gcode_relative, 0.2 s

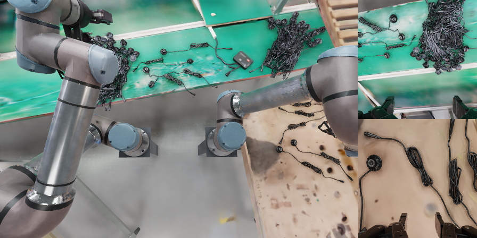R 84 -823 -11, 1 -1 -100, 96 -28 1, 45. L 373 287 443, 53 -1 -85, -1 100 -2, 88. Camera -108 0 986, 23 -1 -97, -1 -100 0

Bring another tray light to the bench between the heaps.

T1 G91 G1 X31.5 Y-8.6 Z1.0 A0.0 B0.0 C1.4 S45.5
